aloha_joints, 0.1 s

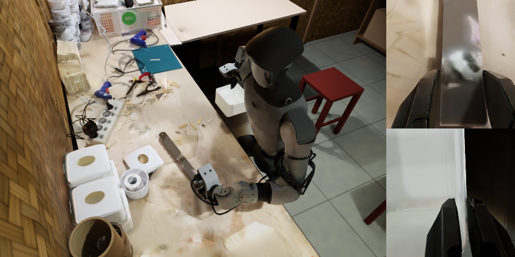R joints 57 -20 -52 -11 6 19 70, -80 -368 59, 27 1 -96, 2 -100 -1, 6. L joints -22 29 -13 -4 5 22 -68, 248 42 22, 14 -80 -59, -98 -18 1, 32. Camera 465 513 855, -25 -64 -73, -93 37 0
[-0.388, 0.505, -0.227, -0.072, 0.092, 0.384, -1.186, 0.39, 0.995, -0.349, -0.911, -0.196, 0.102, 0.336, 1.229, 0.08]

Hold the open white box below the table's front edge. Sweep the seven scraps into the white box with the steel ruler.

[-0.534, 0.407, -0.332, 0.042, 0.135, 0.401, -1.165, 0.00, 0.912, -0.226, -0.733, -0.141, -0.043, 0.243, 1.077, 0.00]
